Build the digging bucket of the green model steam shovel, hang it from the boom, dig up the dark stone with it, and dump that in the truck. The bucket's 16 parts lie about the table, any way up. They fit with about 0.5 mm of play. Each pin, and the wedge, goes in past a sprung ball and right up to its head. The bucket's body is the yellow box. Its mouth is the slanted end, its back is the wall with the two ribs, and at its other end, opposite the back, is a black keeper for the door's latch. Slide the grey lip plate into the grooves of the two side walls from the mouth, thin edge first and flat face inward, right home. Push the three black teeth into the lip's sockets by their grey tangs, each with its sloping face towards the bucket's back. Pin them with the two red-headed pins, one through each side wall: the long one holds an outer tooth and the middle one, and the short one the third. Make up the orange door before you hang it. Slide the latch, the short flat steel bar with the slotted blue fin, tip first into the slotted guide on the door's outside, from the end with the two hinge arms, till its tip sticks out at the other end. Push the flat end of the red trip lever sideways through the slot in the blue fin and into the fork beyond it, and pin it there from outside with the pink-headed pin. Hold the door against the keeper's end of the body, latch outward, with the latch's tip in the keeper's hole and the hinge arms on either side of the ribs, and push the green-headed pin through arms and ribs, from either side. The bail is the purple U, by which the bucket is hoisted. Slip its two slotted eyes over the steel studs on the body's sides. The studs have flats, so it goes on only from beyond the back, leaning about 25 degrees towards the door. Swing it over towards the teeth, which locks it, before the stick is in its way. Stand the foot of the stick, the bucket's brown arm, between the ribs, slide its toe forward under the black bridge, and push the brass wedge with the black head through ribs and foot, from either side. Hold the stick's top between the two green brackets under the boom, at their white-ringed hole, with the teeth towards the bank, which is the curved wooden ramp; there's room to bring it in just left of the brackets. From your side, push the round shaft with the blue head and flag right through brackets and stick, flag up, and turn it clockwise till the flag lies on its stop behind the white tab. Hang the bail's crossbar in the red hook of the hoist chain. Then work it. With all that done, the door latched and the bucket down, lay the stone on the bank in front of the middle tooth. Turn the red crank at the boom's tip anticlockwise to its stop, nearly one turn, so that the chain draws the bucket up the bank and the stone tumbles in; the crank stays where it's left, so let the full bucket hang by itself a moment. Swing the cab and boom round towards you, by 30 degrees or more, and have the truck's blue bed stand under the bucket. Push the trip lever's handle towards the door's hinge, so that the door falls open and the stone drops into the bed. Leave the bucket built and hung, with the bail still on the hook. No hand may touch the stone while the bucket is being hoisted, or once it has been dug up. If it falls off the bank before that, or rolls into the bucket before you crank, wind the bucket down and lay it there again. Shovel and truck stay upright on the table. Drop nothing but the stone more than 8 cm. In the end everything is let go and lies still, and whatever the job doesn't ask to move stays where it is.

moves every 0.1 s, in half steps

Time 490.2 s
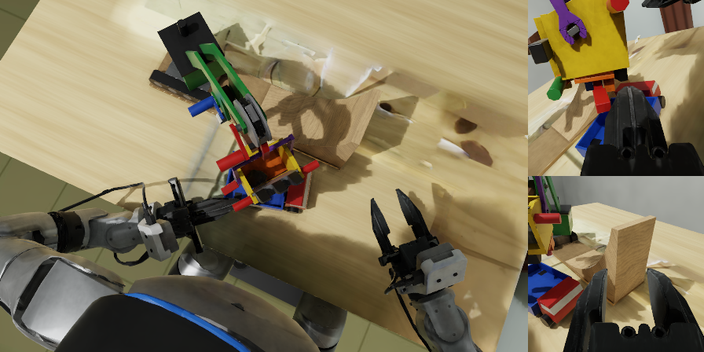C577 R541644278467505594594495534034e565611207 L491653276596489525527531409000e421629259

L498500505
L492502506
L488502503
L487502505
L488500507
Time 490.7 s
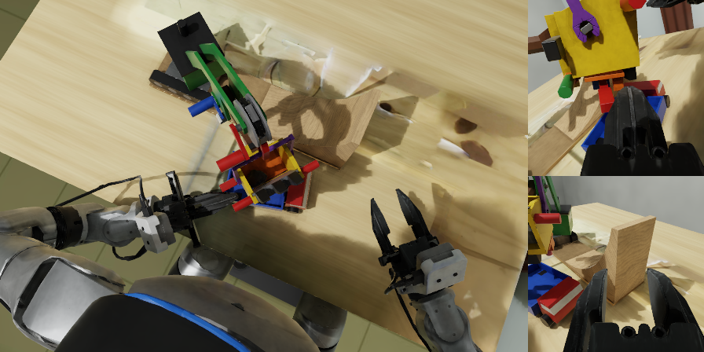C577 R541644278467505594594495534034e565611207 L490653278596489525527530408000e421628261

L490500506
L490500506
L489500509
L489502509
L489502509
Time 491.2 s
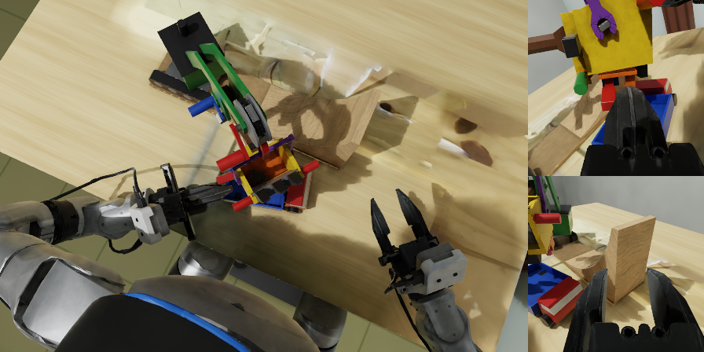C577 R541644278467505594594495534034e565611207 L488652281596489524527530408000e421627262

L490502508
L490500508
L491500510
L489500511
L491502510
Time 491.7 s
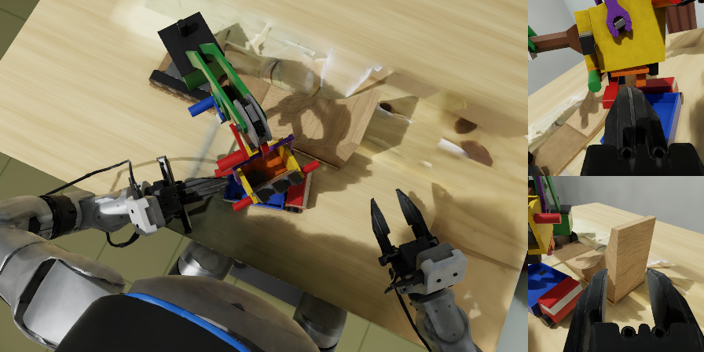C577 R541644278467505594594495534034e565611207 L487651284596489524527530408000e421626263

L491502510
L492502512
L492500512
L493502505
L494504500
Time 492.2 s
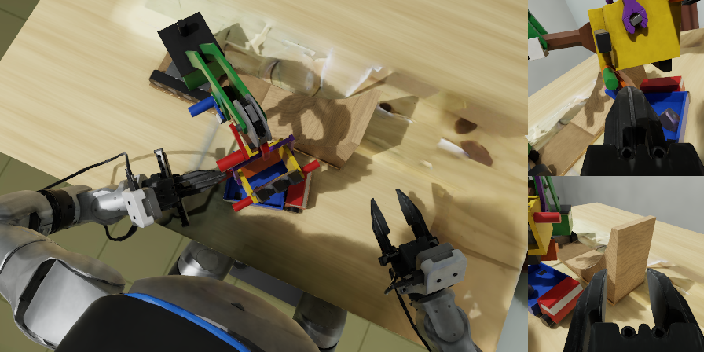C577 R541644278467505594594495534034e565611207 L486651286596489524527529408000e421625265

L497504499
L497504499
L497504499
L497504497
L497504497
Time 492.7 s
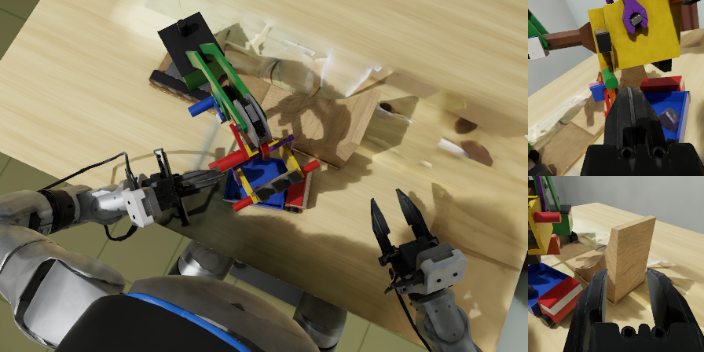C577 R541644278467505594594495534034e565611207 L486651286596489525527529408000e421625265

L497504497
L497504497
L497504497
L497504499
L497504499
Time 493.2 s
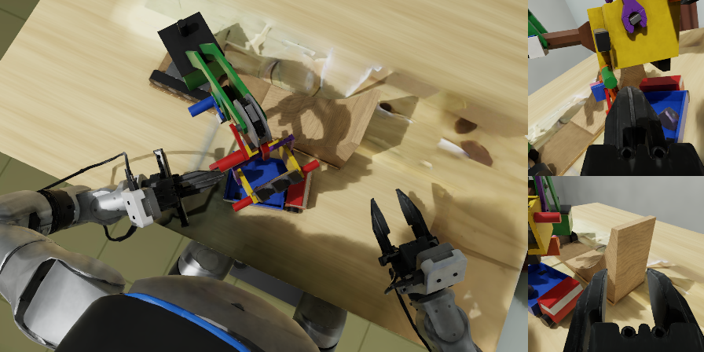C577 R541644278467505594594495534034e565611207 L486651286596489524526529408000e421625265

hold
hold
hold
hold
hold
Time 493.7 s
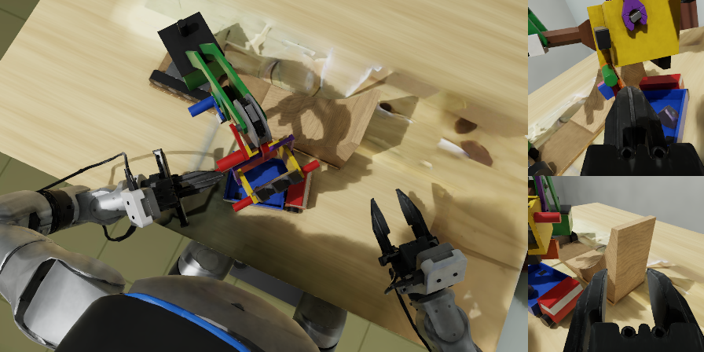C577 R541644278467505594594495534034e565611207 L486651286596490524526529408000e421625265

hold
hold
hold
hold
hold
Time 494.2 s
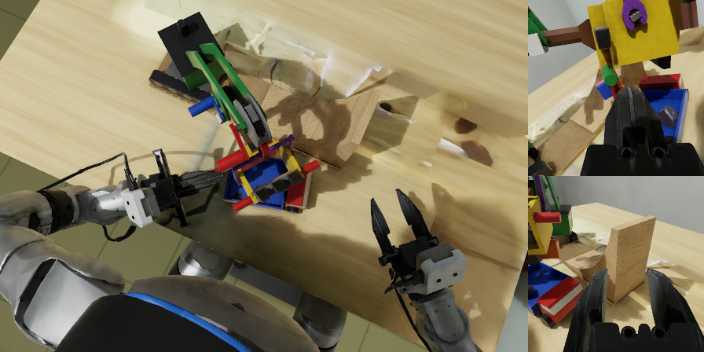C577 R541644278467505594594495534034e565611207 L486651286596490524526529408000e421625264

hold
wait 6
L482500492500500500515
L462500486500500500515
L451498481502500499511
L454496484
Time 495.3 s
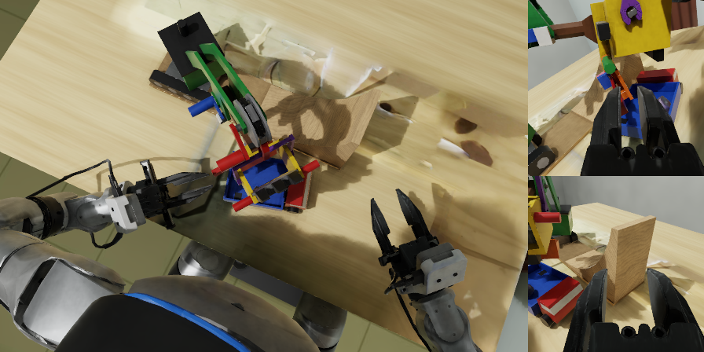C577 R541644278467505594594495534034e565611207 L480652284596490526528527408014e420624262

L462496488
L476498495
L481498495
L482500494
L482500492
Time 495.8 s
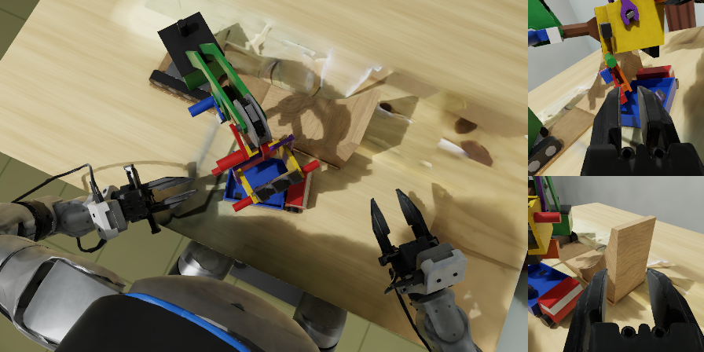C577 R541644278467505594594495534034e565611207 L475651282596489526528528408014e419624261

L482500492
L482500492
L482502494
L485502495
L490502498
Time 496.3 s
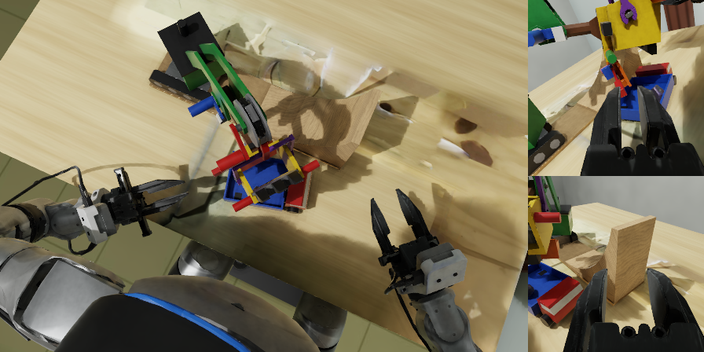C577 R541644278467505594594495534034e565611207 L471651281596489525528529408014e418624260

L495502498
hold
hold
hold
hold
hold
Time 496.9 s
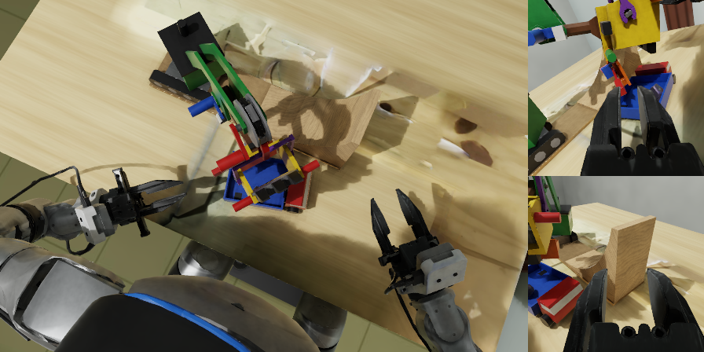C577 R541644278467505594594495534034e565611207 L471651281596489525527529408014e418624259

hold
hold
hold
hold
hold
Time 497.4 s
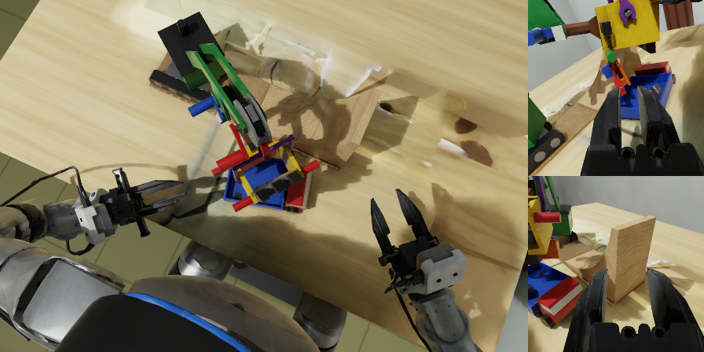C577 R541644278467505594594495534034e565611207 L471651281596489525527529408014e418624259

hold
hold
hold
hold
hold
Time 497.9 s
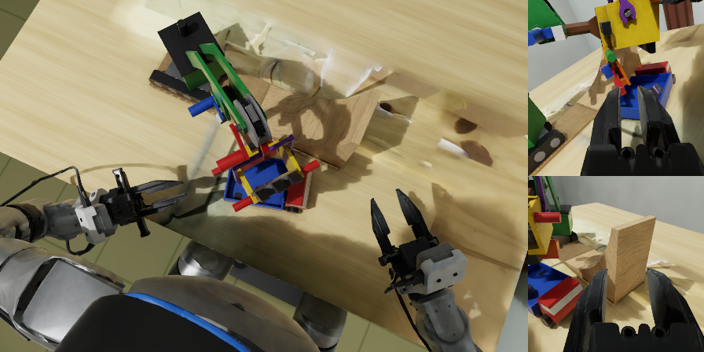C577 R541644278467505594594495534034e565611207 L471651281596489525527529408014e418624259

done
